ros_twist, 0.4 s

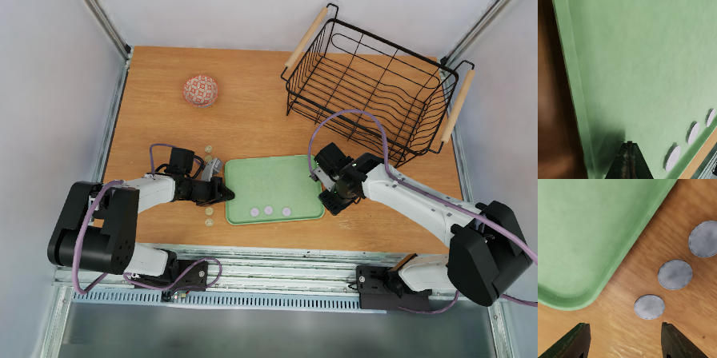R 206 -142 49, -1 -1 -100, 63 -78 0, 42. L 224 156 14, 8 -73 -68, 6 -67 74, 0. Camera 16 48 823, 31 0 -95, 3 -100 1

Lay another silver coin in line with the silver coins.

right_twist: {linear: {x: -0.039, y: 0.234, z: -0.015}, angular: {x: 0.00, y: 0.00, z: -0.50}}
right_gripper: {position: 0.043}
left_twist: {linear: {x: -0.002, y: -0.001, z: 0.000}, angular: {x: 0.00, y: 0.00, z: 0.00}}
left_gripper: {position: 0.000}
